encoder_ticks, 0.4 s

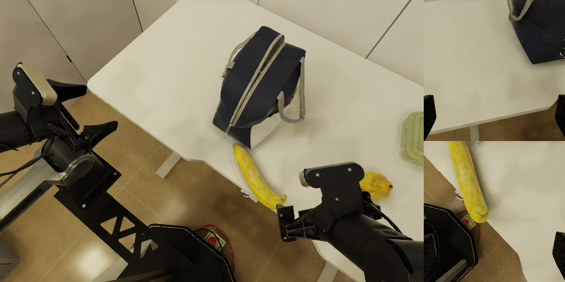R joints 35 67 -51 6 54 -17, 205 -137 188, 30 33 -90, 76 -65 2, 100. L joints -3 -2 -29 -5 65 6, 99 288 217, 85 -11 -52, -16 -99 -5, 100. Camera 31 -55 657, 32 25 -91, 62 -78 0
2448,2805,1470,2111,2661,1858,100,2009,2028,1722,1995,2789,2120,100

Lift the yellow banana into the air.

2544,3031,1382,2104,2613,1803,100,2009,2028,1722,1995,2789,2120,100
